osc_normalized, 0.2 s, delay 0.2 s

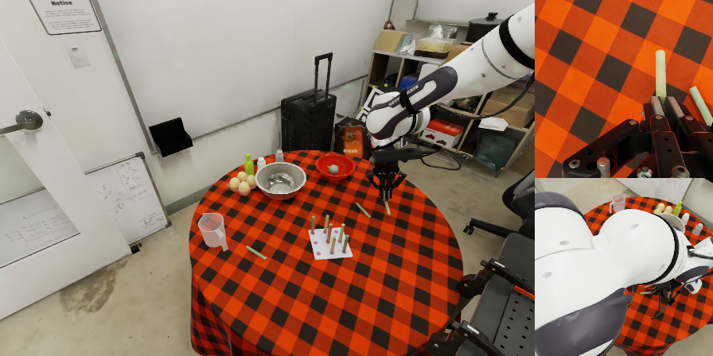R 518 -222 80, -36 27 -89, 75 66 -10, 8. Camera 304 512 709, 59 -52 -62, -69 -73 -4

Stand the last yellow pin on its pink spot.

[0.055, 0.151, 0.072, -0.160, -0.065, -0.073, 1.00]
